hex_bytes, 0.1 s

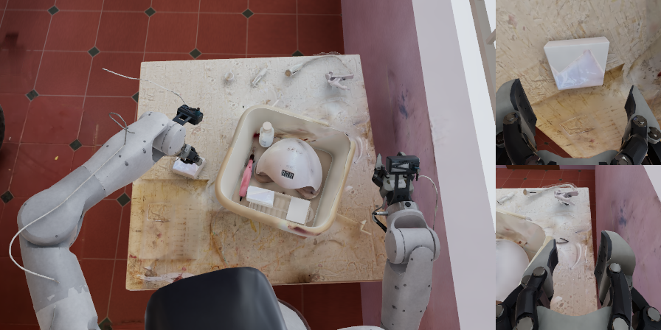R 351 986 403, -2 23 97, 100 0 3, 41. L -193 1117 463, 9 98 17, 89 0 -45, 101. Camera 1206, -1 93 36, 100 1 0

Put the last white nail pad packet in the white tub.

800800800800800800AF17F98138217F37FF7FC31F
